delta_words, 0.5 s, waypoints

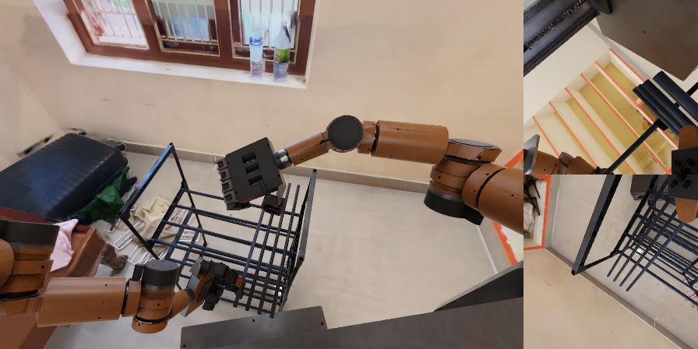R -19 592 394, 28 94 20, 88 -17 -45, 45, tips -95 -76 147, -100 -120 151, -76 -139 151, -37 -90 43, -19 -109 35. L -70 865 251, 98 -1 -20, 1 100 0, 41, tips -95 77 147, -97 116 149, -74 136 149, -37 90 43, -18 109 36. Base. Head -8 50. Camera 947, 0 76 65, 100 0 0

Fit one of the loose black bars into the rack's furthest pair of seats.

R right 0 tipaway 0 close 1t500500500i500500499m500500500r500500499l500500500 L right 6 up 1 near 2 tipaway 0 close 1t500500500i500500500m499500499r500500500l500500500 B500500500 E500500
